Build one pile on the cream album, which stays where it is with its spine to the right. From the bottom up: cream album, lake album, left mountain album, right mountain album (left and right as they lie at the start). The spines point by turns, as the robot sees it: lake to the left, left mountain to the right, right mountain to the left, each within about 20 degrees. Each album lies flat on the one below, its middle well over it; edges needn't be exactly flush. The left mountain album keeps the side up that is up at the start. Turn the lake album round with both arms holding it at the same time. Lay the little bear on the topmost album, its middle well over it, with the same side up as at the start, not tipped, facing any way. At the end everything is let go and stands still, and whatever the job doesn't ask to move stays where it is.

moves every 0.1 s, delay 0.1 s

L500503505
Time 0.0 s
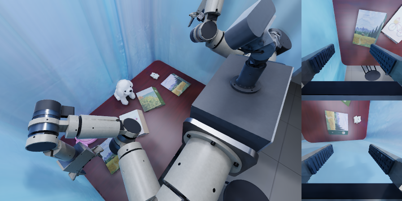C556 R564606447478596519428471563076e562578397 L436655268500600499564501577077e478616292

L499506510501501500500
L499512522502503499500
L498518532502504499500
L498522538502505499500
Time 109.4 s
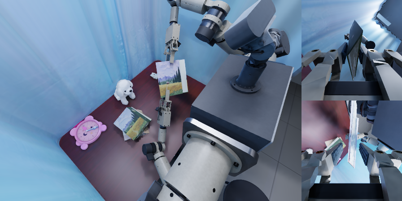C556 R523616388491561421535428440040e568560401 L520638359509439579534428440022e523669234

R501487516500500500521
R502483521500500500516
R502486518500500500518
R502491513500500500510
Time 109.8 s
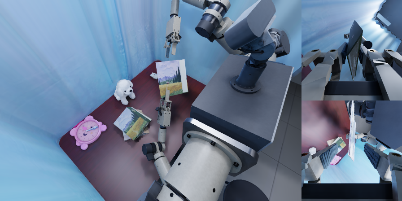C556 R524610395491561421535428440061e571560408 L520638359509439579534428440022e523669234

R501495507500500500506
hold
hold
hold
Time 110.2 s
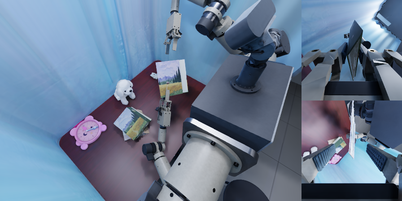C556 R524608397491561421535428440069e572560412 L520638359509439579534428440022e524669234

L497502497499499499490
L493505494497498497490
L485510487494495492490
L479515481491493488490
L475519476489491485490
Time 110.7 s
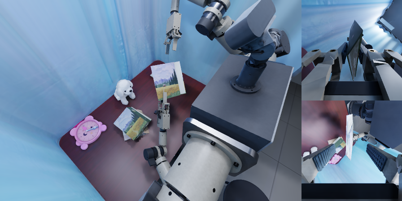C556 R524608397491561421534428440069e572560412 L515641354499444583531421447022e528668227

L471521473487490484490
L470522472487490483490
L471522471487489483490
L472522472487489483490
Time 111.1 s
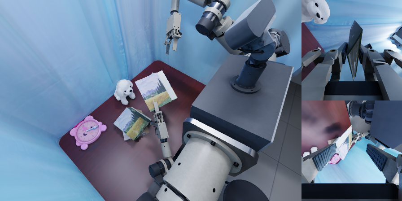C556 R524608397491561421534428440069e572560412 L502650343473465590516406468022e539662211

L472521473488489483490
L472520474488489484490
L473519475488488484490
L474518476489488484490
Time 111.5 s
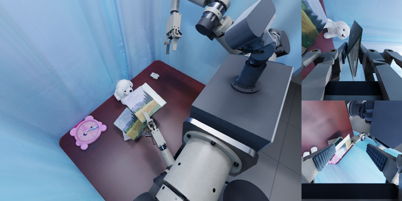C556 R524608397491561421534428440069e572560412 L489660331452492587495401488022e548653202

L474518476489488484490
L478515479490489486490
L480513482491490488490
L487508488495494493490
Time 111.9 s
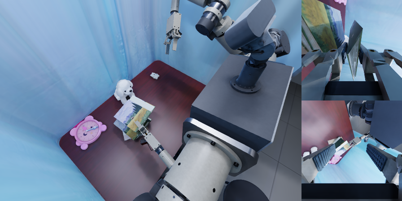C556 R524608397491561421534428440069e572560412 L478668321438519576472404502022e553649201

L493503493497497496490
L496502497498499498490
hold
Le505496502
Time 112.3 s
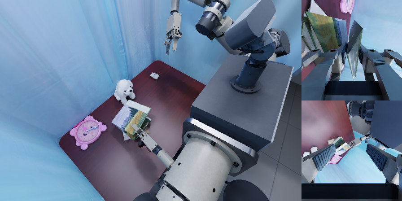C556 R524608397491561421534428440069e572560412 L475669319436526573467406505022e554649202

Le506496503
hold
hold
hold
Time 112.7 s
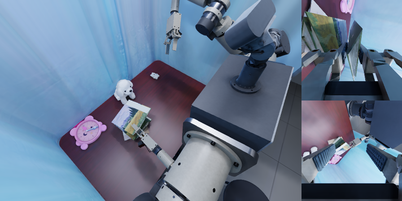C556 R524608397491561421534428440069e572560412 L475669319436526573467406505022e554648202

hold
hold
hold
hold
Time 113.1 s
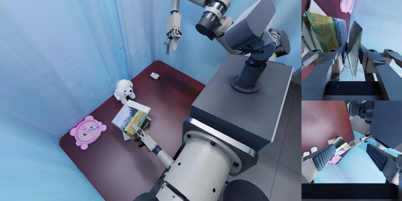C556 R524608397491561421534428440069e572560412 L475669319436526573467406505022e554648203

R494503501500503500500 L500503500499500499490
R489507502501505500500 L499506501498500498490
R476514505502511500500 L499509502498500499490
R463520508502516501500 L499511502498500499490
